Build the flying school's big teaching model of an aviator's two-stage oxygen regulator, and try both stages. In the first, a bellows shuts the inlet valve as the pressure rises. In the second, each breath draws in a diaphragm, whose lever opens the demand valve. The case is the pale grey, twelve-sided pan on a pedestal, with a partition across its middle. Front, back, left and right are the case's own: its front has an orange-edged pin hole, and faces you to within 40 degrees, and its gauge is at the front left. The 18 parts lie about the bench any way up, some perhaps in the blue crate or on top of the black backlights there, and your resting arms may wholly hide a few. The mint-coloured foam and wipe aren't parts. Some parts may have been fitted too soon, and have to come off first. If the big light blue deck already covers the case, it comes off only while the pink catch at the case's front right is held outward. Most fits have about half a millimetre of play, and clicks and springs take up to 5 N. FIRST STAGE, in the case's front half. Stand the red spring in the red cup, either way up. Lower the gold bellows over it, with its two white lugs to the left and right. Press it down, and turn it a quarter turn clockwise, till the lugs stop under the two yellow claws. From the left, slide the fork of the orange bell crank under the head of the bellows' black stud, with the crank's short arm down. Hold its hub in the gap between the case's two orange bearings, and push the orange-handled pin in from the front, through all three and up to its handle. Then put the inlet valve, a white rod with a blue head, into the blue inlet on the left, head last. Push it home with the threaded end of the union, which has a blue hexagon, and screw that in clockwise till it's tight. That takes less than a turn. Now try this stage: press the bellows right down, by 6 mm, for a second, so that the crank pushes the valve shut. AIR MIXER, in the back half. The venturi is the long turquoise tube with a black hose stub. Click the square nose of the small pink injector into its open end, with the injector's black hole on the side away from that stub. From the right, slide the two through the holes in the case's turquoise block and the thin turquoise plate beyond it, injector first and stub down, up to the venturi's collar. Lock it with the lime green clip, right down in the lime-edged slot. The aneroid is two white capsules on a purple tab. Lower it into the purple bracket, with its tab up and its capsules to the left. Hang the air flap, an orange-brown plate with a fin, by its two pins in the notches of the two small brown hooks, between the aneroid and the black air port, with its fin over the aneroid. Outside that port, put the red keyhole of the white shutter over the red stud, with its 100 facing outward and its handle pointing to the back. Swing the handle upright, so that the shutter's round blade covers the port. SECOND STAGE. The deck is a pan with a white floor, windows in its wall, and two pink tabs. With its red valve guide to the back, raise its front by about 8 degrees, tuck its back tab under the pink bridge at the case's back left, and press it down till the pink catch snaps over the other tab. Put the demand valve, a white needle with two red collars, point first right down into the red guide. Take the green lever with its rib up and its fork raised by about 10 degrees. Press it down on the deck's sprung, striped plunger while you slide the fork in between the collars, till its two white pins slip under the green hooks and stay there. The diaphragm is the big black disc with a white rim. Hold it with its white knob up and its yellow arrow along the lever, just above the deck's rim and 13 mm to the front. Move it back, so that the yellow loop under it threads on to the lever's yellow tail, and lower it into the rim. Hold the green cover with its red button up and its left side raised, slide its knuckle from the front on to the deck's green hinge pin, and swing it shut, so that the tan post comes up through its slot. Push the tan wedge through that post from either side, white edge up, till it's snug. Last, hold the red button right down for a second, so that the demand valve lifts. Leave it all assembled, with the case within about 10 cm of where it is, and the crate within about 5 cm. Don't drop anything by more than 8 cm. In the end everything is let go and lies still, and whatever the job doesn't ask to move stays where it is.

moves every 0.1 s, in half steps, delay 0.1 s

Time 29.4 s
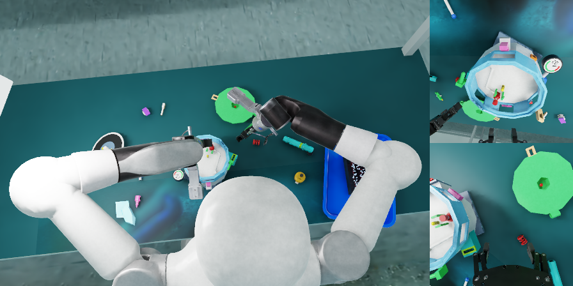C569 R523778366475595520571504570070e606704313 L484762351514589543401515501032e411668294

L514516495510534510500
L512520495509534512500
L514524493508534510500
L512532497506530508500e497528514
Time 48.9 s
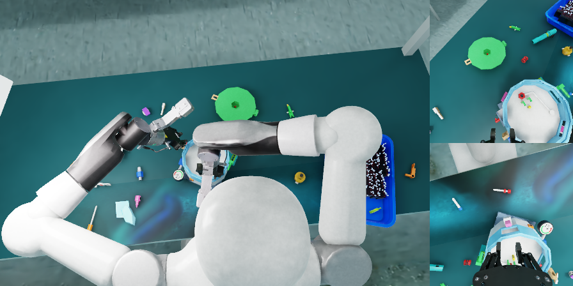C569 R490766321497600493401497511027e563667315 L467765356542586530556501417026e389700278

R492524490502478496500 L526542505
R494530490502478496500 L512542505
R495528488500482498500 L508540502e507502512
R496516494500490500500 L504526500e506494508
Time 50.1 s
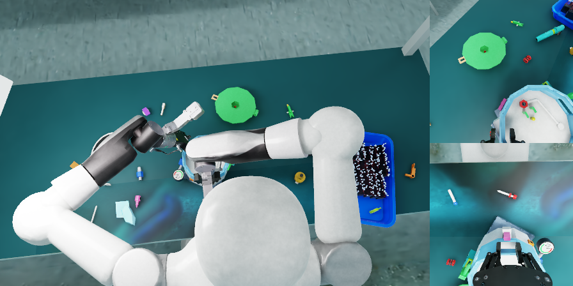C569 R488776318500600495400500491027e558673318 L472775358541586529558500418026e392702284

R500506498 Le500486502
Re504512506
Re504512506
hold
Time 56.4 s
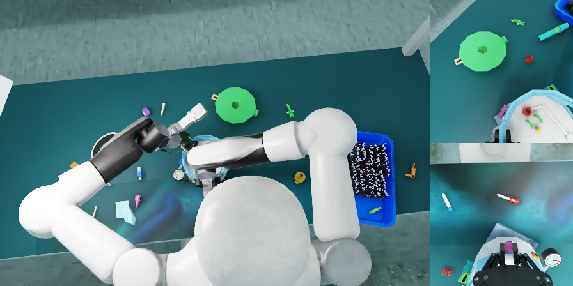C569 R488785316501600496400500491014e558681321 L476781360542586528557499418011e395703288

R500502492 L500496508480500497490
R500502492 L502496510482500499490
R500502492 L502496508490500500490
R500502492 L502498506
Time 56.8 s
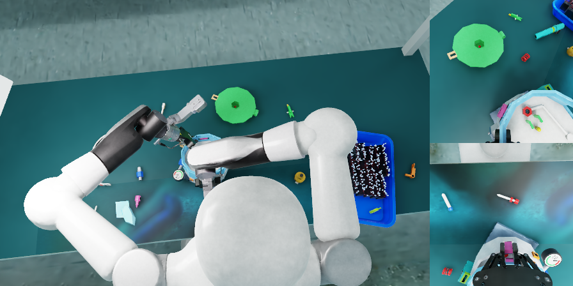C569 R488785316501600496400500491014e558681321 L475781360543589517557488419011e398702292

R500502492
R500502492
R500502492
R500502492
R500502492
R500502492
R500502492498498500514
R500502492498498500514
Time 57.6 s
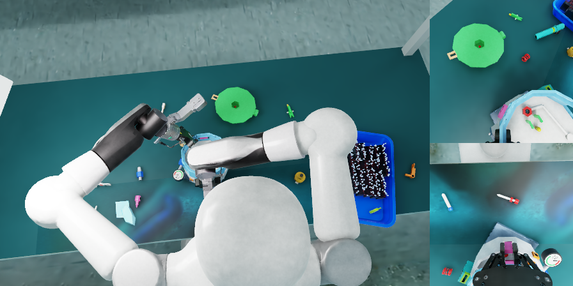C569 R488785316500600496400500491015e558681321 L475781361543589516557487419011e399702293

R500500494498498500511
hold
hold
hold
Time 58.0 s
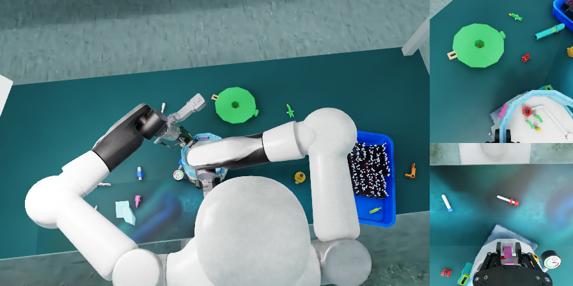C569 R488785315500600495400500491026e558681321 L475781361543589516557487419011e399702293

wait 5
R500480498
R500458498
R498438500
R500430500
R498456502
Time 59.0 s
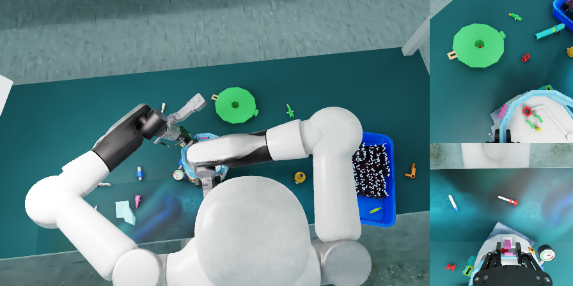C569 R489776314501600494400500491026e560677320 L475781361543589516557487419011e399702293

R507458512500516502514
R517444519498530502514
R511458519502520504508e521460483 Le502486502
R511464517500522504500e521460481 Le502484502
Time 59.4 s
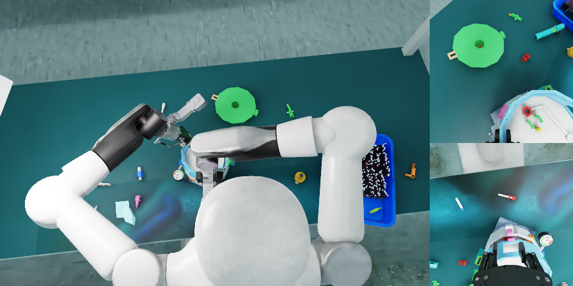C569 R490766316499600493400499503039e565672318 L475781361543589516557487419011e399701293

R523458523498534502500
R526454533500540502500
R529456531498538504500
R532462536498538504500e541468476
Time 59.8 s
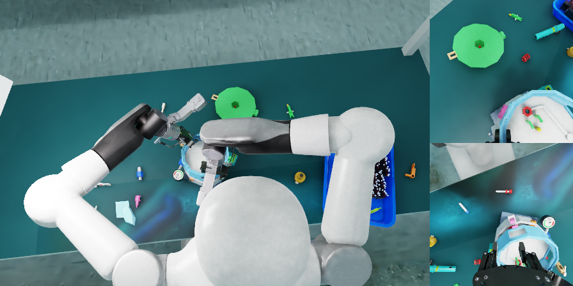C569 R494758320495600492404497526040e572666315 L475781361543589516557487419011e399700293

R538466540498538504500e539466474
R546474550500538502500
R548478550500540504500
R550484552498540504500 L500500490
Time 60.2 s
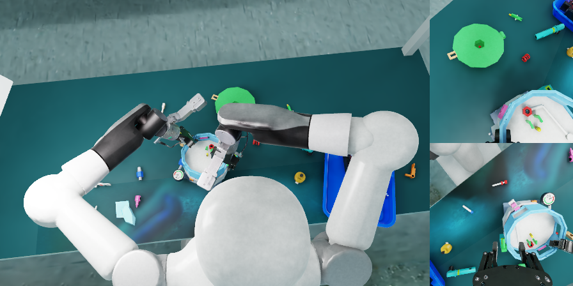C569 R502752328490599492414496552040e580662311 L475781361543589516557487419011e399700293

R552488554498538504500 L501500482
R534494536500524502500e521488485 L501500484e494490494
R534496536500522502500e517488485 L500486490e496484496
R546498548498530502500 L498472492
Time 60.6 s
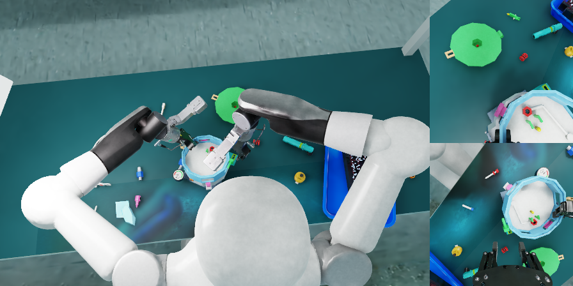C569 R511750337486599493428495569040e588662308 L476780359543589516557487419011e398699292

R538498542498526502500 L498474496
R538504540500526502500 L492462498500498500490
R546510546498532502500 L486446495500496500490
R538508538498526502500 L488454499
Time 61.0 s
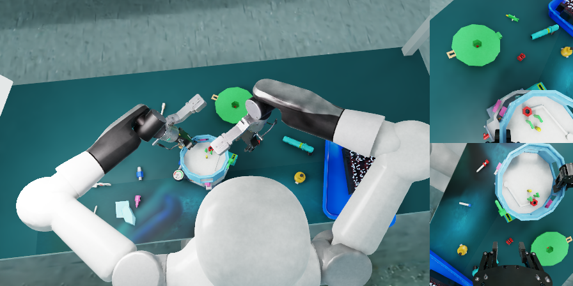C569 R519751345483598495443495582040e593663307 L475774357542589516558487420011e397696290

R531514531498522502500 L466480490502492500490
R531520531498524504500 L443498479502486500490
R536524536498528504500 L429500477502484500490
R535528532498528502500 L429504475500484502490e467494442
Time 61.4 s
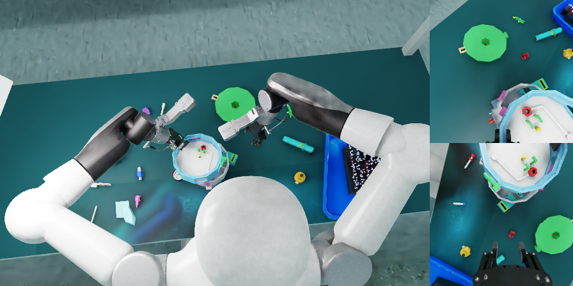C569 R525753352480598497458495591040e597666307 L467770355541589520563488423011e392695282

R531534529498526502500 L429508477500484502490e471496443
R531536527496524502500 L431508477502484500490
R521524519498516500500 L453506486502490500490
R519532517498518500500e518534509 L455506484500490502490
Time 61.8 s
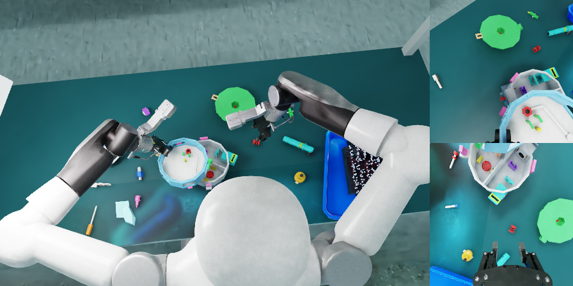C569 R531759358478598499474496596040e600670307 L453772350538589525571489431011e386695270

R519546519498524502500e522546511 L443508479500486502490
R521556519496526504500 L429512475500484502490
R514534511498516502500 L453506482500490500490
R514540511498516502500 L455506482500490500490
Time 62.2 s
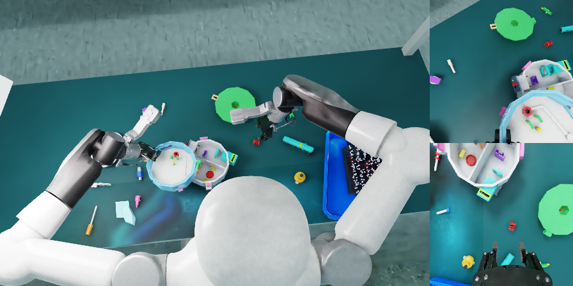C569 R535768361477597501489497599040e603677309 L442773347534589529577491437011e383697261

R515558515498522502500 L443508479502486500490
R519572515496526502500 L431510475502484500490
R512548507498516502500e510540506 L455506482500490500490
R512548507498516502500e512542505 L457506482500488500490
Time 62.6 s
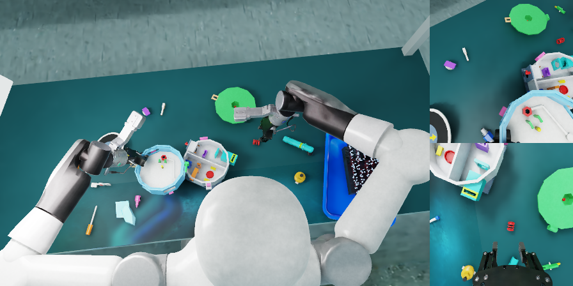C569 R537778364476597503503497600040e604683311 L431775343531589533582492444011e381698251

R511560513498522502500 L443508479500486500490
R518574511496524502500 L429512475500484502490
R512548507496516502500 L455506484500490500490
R508542502496510500500 L455506482500490500490
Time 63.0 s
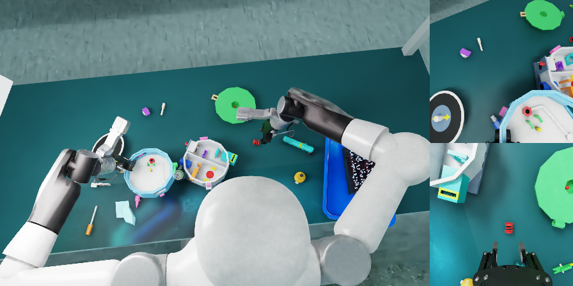C569 R539790366475597505516499599040e606691312 L420776339527589536587493451011e381700242

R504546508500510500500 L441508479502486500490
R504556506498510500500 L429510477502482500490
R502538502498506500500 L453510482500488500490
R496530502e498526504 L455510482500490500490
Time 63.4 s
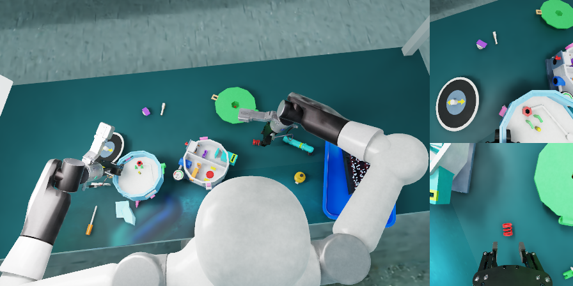C569 R541799368475597506523500597040e605697313 L408777336523589539591494460011e382702234

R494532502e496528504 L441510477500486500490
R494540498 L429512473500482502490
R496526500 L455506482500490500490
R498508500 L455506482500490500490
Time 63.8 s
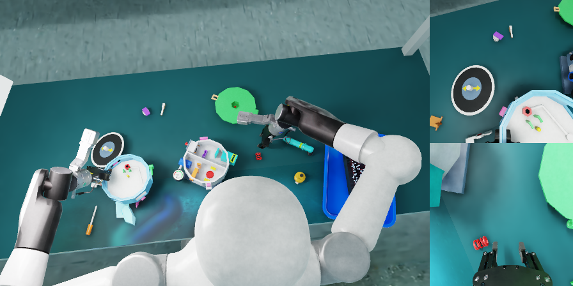C569 R540805368475597506524500597040e604701314 L397779332519589541594495468011e383703228

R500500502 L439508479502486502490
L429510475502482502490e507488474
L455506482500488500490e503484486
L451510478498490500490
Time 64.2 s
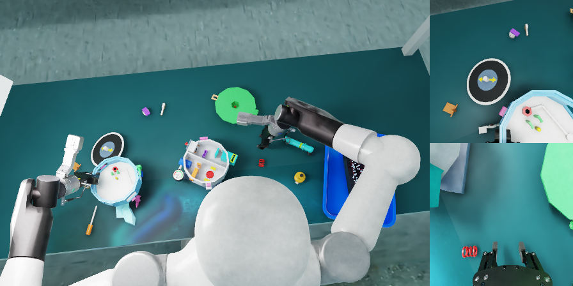C569 R540806368475597506524501597040e603702314 L386780328515588544597496476011e384702224

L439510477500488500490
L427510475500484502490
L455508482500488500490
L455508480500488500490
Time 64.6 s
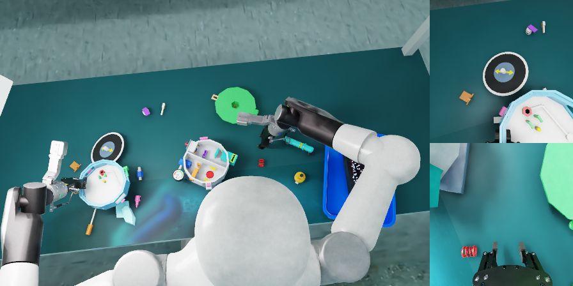C569 R540806368475597506524500597040e603702314 L375782324510588546599496485011e385701221

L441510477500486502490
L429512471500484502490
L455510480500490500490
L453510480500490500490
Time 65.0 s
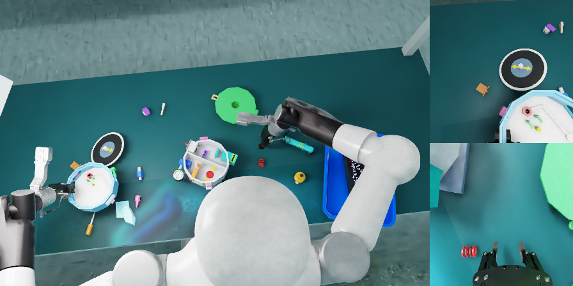C569 R540806368475597506524500597040e603702314 L364783321505588547600497494011e385701220

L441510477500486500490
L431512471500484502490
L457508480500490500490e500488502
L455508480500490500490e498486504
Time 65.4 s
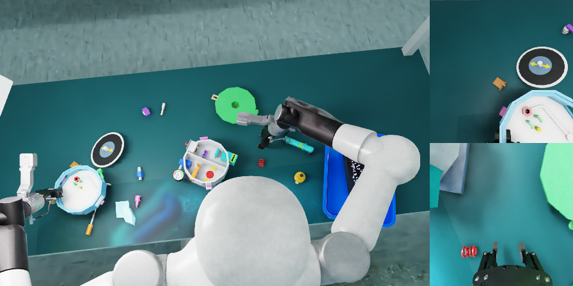C569 R540806368475597506524500597040e603702314 L353785317500588548600498503011e385701219

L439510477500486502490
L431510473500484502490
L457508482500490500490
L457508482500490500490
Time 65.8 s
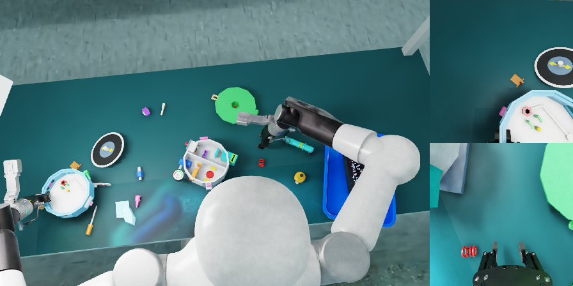C569 R540806368475597506524500597040e603702314 L341786313495587548599499512011e385700220

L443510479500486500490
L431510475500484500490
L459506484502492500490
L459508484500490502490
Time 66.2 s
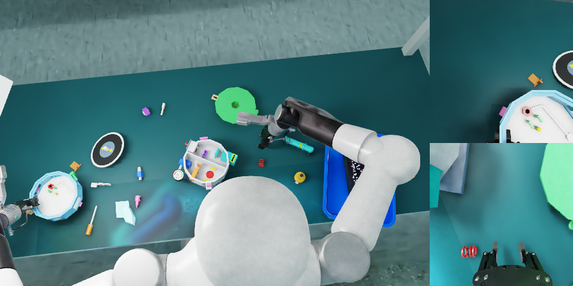C569 R540806368475597506524500597040e603702314 L330788309491587548598499520011e384700223

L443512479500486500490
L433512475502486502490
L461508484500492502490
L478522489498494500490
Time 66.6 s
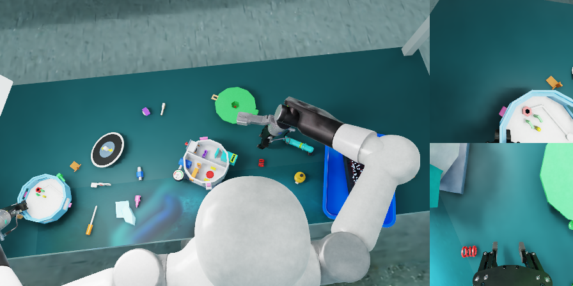C569 R540806368475597506524500597040e603702314 L319790305485586548596500529011e383700227

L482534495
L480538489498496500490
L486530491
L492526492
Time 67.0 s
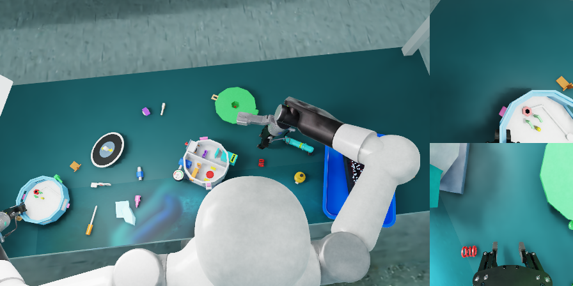C569 R540806368475597506524500597040e603702314 L316796304484586548595500532011e382701232

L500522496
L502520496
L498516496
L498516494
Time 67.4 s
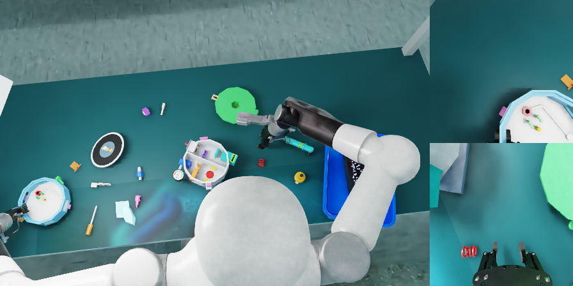C569 R540806368475597506524500597040e603702314 L315800304484586548595499532011e381701236

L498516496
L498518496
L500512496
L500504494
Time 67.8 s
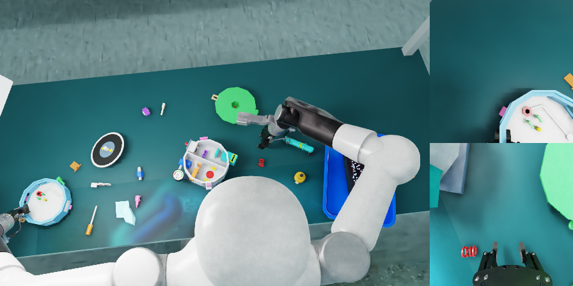C569 R540806368475597506524500597040e603702314 L315802304484586548595500532011e381701238

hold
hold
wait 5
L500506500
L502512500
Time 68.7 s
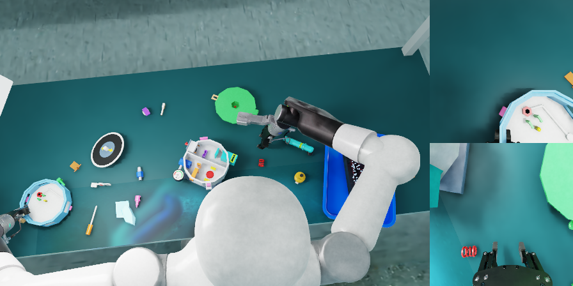C569 R540806368475597506524500597040e603702314 L315803303484587548595500532011e381701239

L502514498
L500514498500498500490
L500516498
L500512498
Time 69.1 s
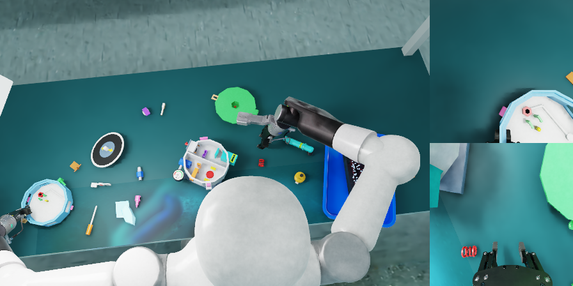C569 R540806368475597506524500597040e603702314 L315805304484586548594499533011e381701240

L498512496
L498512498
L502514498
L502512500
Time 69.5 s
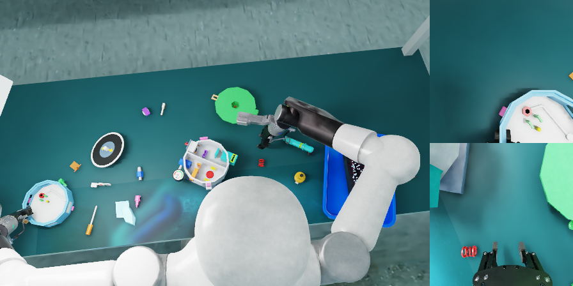C569 R540806368475597506524500597040e603702314 L315807303484586548594499533011e381702242

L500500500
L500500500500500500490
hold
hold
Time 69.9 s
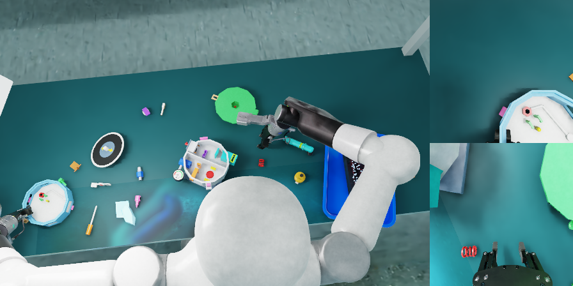C569 R540806368475597506524500597040e603702314 L315807304484586549594499533011e381702243

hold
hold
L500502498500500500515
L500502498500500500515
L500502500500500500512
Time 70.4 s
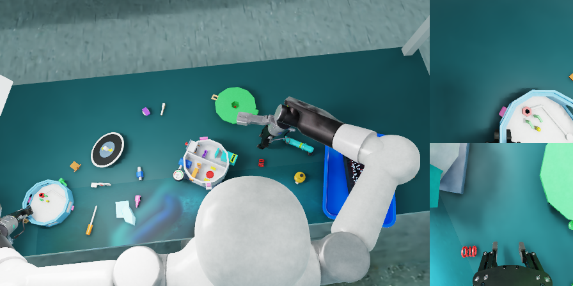C569 R540806368475597506524500597040e603702314 L315807303484586549594499533017e381702243

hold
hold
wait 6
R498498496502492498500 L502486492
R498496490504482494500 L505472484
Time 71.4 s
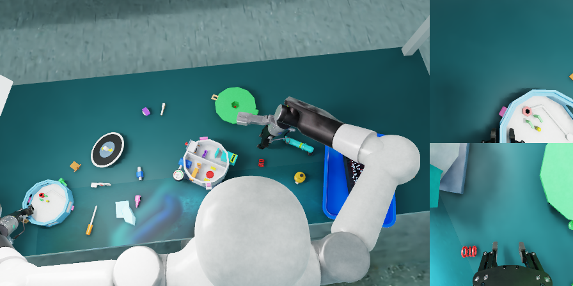C569 R540805368475597506523500597040e603701314 L315807303484586548594499533024e381702242

R497496482504476492500 L503456484
R499494480504474492500 L505450486
R499494478504470492500 L502448494
R499492478506466490500 L500452502
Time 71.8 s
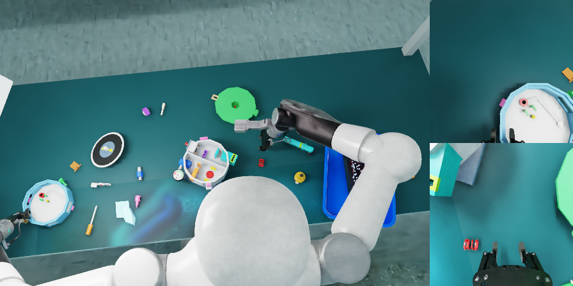C569 R540804365480598506505495600040e602698315 L316800299484586548594499533024e382701231

R497492476507464488500 L500470506
R497492474505464488500 L500488504
R497492476504464490500e500490498
R499492476506466490500e504494496 Le500492504
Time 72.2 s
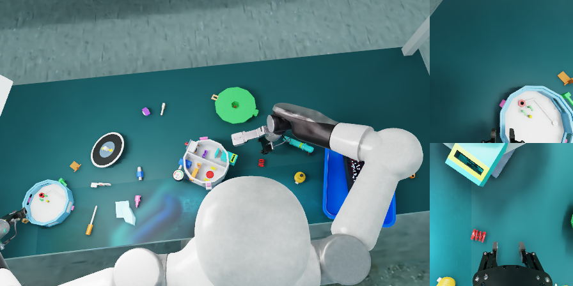C569 R540803361486599507478491597040e601694315 L316795299484586549594499533024e383700227

R497492474506466490500 Le500492504
R499492474506466490500
R499492476506466490500
R499492474505464488500
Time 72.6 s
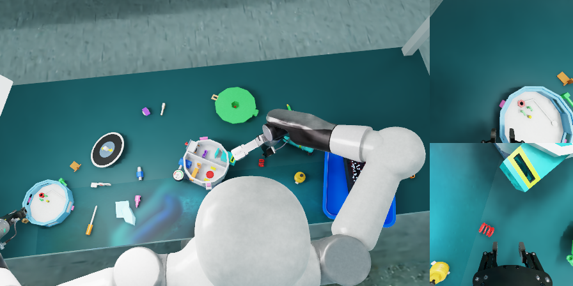C569 R540801357492599510454488588040e600691315 L316795299484586549594499533024e383699227

R499492474505464488500e504500498
R499492476507466488500e508506496
R495496472504468492500
R497494472504466490500
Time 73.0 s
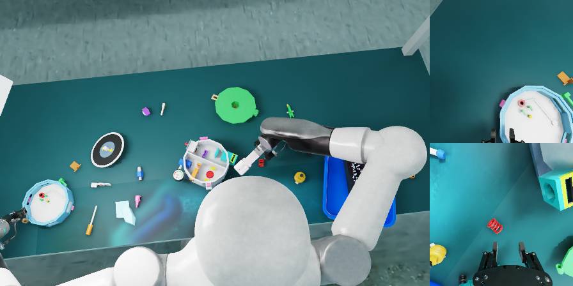C569 R540800353497599513432489572040e600689315 L316795299484586549594499533024e383699228

R501492476505464488500
R499492476507464488500e504500498
R501492476507466488500e510508496
R497496470502466490500
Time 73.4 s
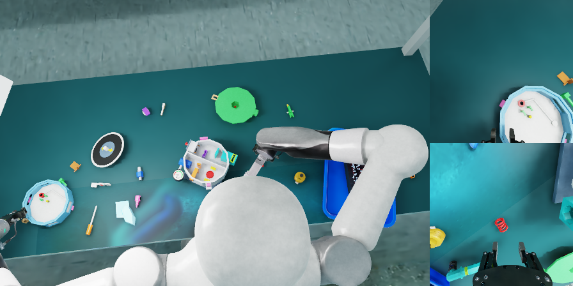C569 R540798349502598519414492551040e599687315 L316795299484586549594499533024e383699228

R497498474504466490500
R499498476506466490500
R501512478504468490500e504516502
R501522482504470490500e506530504
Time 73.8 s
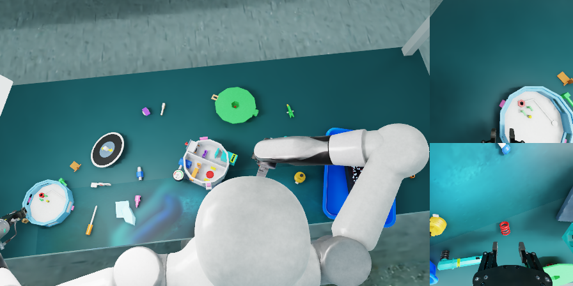C569 R539797345504597524404497528040e599686315 L316795299484586549594499533024e383699228

R501522480500484496500
R501518488
R502520496
R504520498e508532500
